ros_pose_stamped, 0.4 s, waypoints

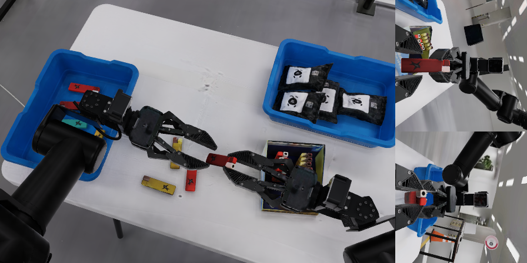R 402 103 175, 8 100 0, 98 -7 20, 23. L 412 156 158, -5 -98 -18, -98 8 -20, 35. Camera 126 82 874, 42 14 -90, 31 -95 0
right_pose: {position: {x: 0.4023, y: 0.1033, z: 0.1750}, orientation: {x: -0.467, y: -0.532, z: -0.564, w: 0.424}}
right_gripper: {position: 0.0227}
left_pose: {position: {x: 0.4124, y: 0.1558, z: 0.1582}, orientation: {x: 0.469, y: -0.607, z: 0.488, w: 0.417}}
left_gripper: {position: 0.0351}

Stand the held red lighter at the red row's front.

right_pose: {position: {x: 0.4027, y: 0.0709, z: 0.1697}, orientation: {x: -0.547, y: -0.492, z: -0.558, w: 0.385}}
right_gripper: {position: 0.0119}
left_pose: {position: {x: 0.4091, y: 0.1905, z: 0.1513}, orientation: {x: 0.505, y: -0.631, z: 0.450, w: 0.379}}
left_gripper: {position: 0.0372}
